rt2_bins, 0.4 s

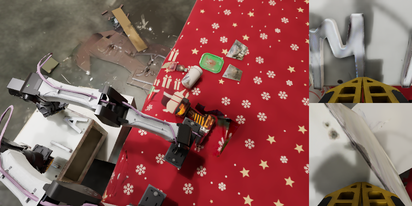R 518 -3 423, 16 6 -99, -45 -88 -13, 0. L 396 176 454, 1 0 -100, 12 -99 0, 0. Camera 37 19 1180, 18 -31 -93, -86 -50 0

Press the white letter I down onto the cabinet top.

0 128 128 128 128 128 128 255 129 94 128 127 122 128 255
